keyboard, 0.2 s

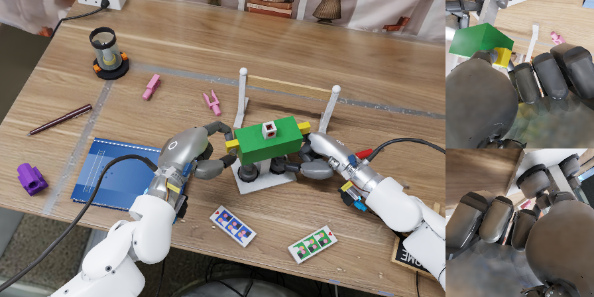R 126 852 496, -85 52 4, -5 0 -100, 18, tips -41 -151 233, -39 -176 232, -11 -138 135, 9 -142 131, 21 -151 119. L 19 756 464, 71 64 29, -36 -3 93, 14, tips -48 159 225, -48 181 225, -18 148 133, 0 151 127, 13 162 117. Camera 903, 0 86 52, 100 0 0

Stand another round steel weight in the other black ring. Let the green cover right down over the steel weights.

R> d1 f5 x18 L> x14
